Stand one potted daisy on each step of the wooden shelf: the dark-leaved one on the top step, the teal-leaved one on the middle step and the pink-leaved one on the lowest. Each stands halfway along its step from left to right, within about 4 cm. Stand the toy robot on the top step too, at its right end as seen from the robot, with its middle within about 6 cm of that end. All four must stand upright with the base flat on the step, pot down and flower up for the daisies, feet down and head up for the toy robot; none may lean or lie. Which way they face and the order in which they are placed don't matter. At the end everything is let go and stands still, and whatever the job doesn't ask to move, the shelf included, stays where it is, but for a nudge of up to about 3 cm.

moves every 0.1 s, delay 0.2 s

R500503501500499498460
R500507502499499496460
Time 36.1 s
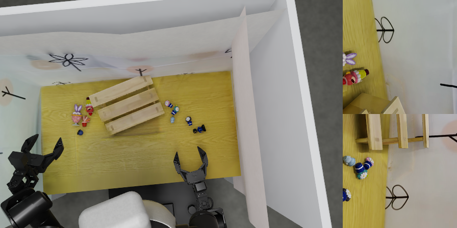C582 R509810258476525594597503524093e537743131 L367781273513558581599499485092e389771156

R501510507501498490460e522505512
R501509512503496485475e529507517
R497508515503493483491
R497508516503494483500
R499506518503494483500
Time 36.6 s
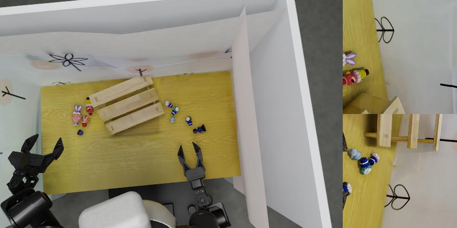C582 R510814261477527593595486528049e543745135 L367781273513558581599499485092e389771156

R500506519502494483500e517507517
R500504521501494482500e518506517
R497503521500493482500
R498502521497494484500
R499504521494495485500
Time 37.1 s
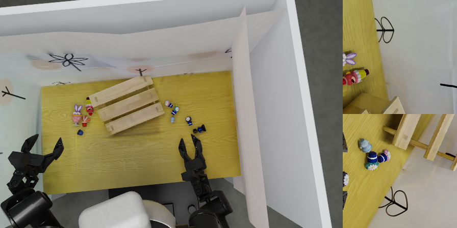C582 R510819270476534591582456537048e549750142 L367781273513558581599499485092e389771156

R499502520490497487500
R499501518487500489500
R499498517486502492500
R498498516486503494500
R498498515486505497500
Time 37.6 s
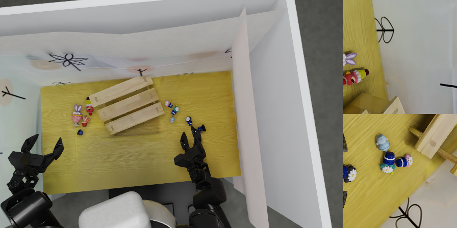C582 R512824278484557581567446551048e550756151 L367781273513558581599499485092e389771156

R497498514485507500500
R497497513485508502500
R497496514487508503500
R498498513488509505500
R499500512488510507500
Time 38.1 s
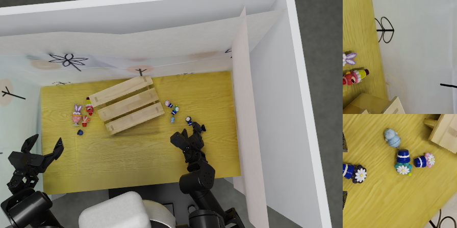C582 R514826282495579561572461557048e545767170 L367781273513558581599499485092e389771156

R499500511488510509500
R500499510489511509500
R503499510490512509500
R501501508489512510500
R501503505488511508500
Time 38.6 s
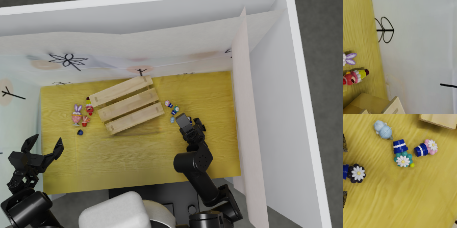C582 R514826286492590543586485548048e538772190 L367781273513558581599499485092e389771156

R501502506487510505500
R501501504490506502500
R501500504493503500500
R501500502496501500500
R500500502
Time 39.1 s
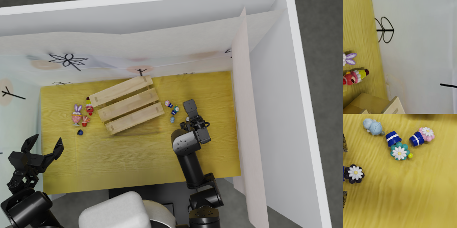C582 R515827288488596526593502536048e523774203 L367781273513558581599499485092e389771156

Re496501498
Re496501498
hold
hold
hold
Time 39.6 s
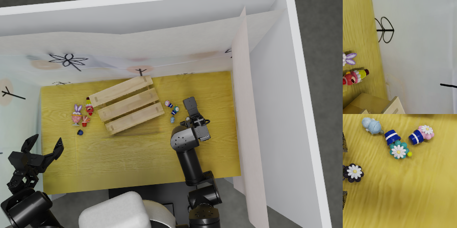C582 R515827289488596524593503536048e521774205 L367781273513558581599499485092e389771156

R501506500500501499500
R501511501
R498515501
R499514502
R499512502500501500500
R499510502
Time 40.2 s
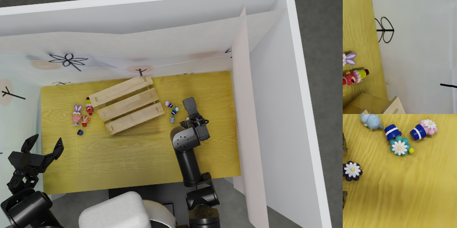C582 R515831289489597524594502535048e519774204 L367781273513558581599499485092e389771156

R498508501
R499507501
R499507502
R499507502
R499506502
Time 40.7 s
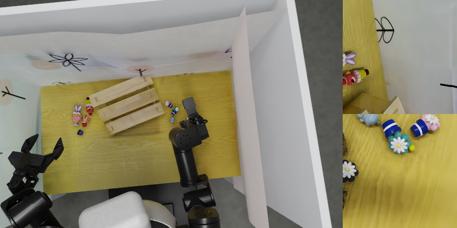C582 R515836290490597524594502534048e515774203 L367781273513558581599499485092e389771156

R500503501
R500500501
hold
hold
R499499501501500500460
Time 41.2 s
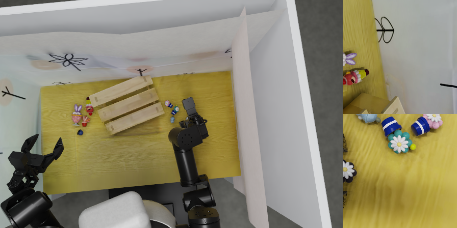C582 R514838290490597524594502534048e515774203 L367781273513558581599499485092e389771156

R499499501501500500460
R500500501500500500460
R500501500500500500473
R500501500500500500472
R500500499500500500472
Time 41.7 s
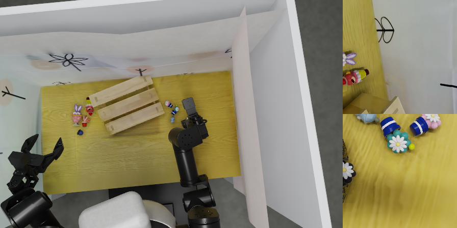C582 R514838290490596524594501534028e515774203 L367781273513558581599499485092e389771156

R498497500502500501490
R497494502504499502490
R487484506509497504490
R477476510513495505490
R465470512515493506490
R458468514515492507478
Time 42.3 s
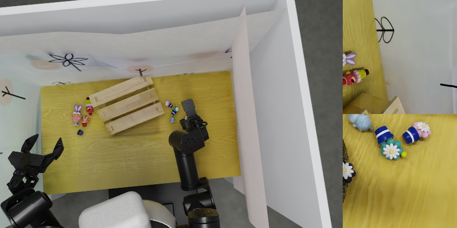C582 R511834292485593533593502537026e515775199 L367781273513558581599499485092e389771156

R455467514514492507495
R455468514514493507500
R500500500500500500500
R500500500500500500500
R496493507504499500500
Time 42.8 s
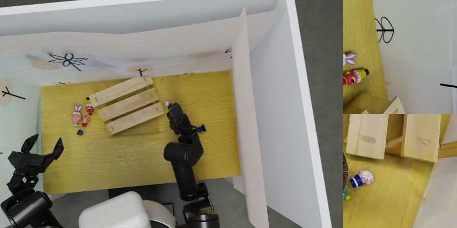C582 R492820299471582550588503547000e515775192 L367781273513558581599499485092e389771156

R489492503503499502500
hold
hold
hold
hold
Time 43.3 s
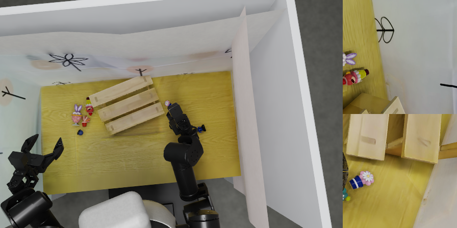C582 R492820299471581551588502548000e516775192 L367781273513558581599499485092e389771156

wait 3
R502501498498500499540
R504502497496499498540
R510503495492499495540
R518504493489500492523
R522505495489503493511
R520508496490507496500
R510509496492506499500
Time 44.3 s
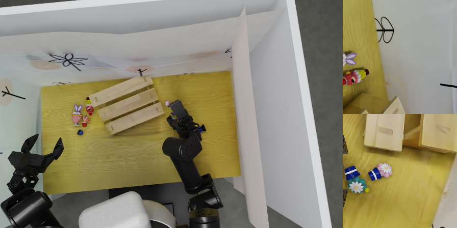C582 R499821296478589540589501545045e522775200 L367781273513558581599499485092e389771156

R511506497493504499500
R513505497493503499500
R512505497494503499500
R510503498495502499500
R506502499496501499500
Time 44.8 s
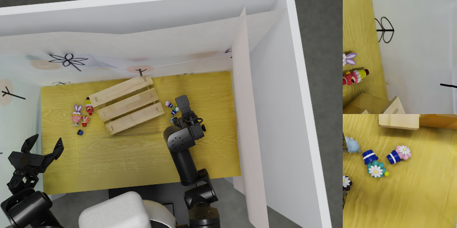C582 R506825293484594529592504538048e517773207 L367781273513558581599499485092e389771156

R506503500
R506504499498500500500e494500499
R506504498e494500499
R505505497498501500500
R504504498
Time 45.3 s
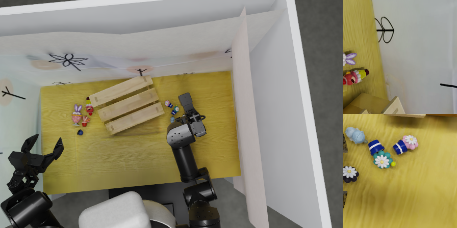C582 R509826293486596524593505536048e516773209 L367781273513558581599499485092e389771156

R502501499
hold
hold
hold
hold
